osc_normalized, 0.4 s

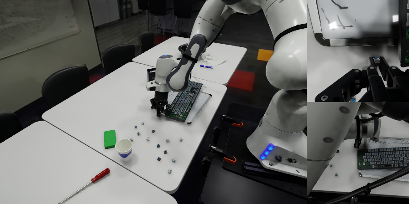R 515 -102 22, 2 13 -99, -99 12 0, 14. Camera 154 567 689, 41 -68 -60, -87 -50 -2

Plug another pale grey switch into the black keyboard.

[0.030, 0.133, -0.002, -0.422, 0.051, 0.002, 1.00]
